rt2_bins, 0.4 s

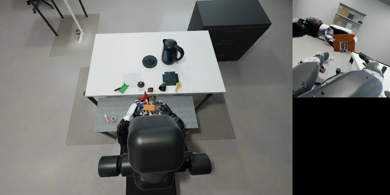R 370 -35 130, -4 99 12, 92 -1 39, 57, tips -2 91 169, -5 167 181, -10 98 117, -31 99 119, -48 100 120. L 376 44 134, 13 -94 -31, 92 0 40, 39, tips -7 107 159, -6 170 168, 8 110 110, 33 113 109, 41 114 111. Camera 40 24 1092, 40 1 -92, -2 -100 -2

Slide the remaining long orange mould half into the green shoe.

0 128 128 128 128 128 128 72 128 128 128 128 128 128 128 128 128 128 128 128 128 128 128 127 130 126 122 130 131 255 128 128 128 128 128 128 128 128 128 128 128 128 128 128 128
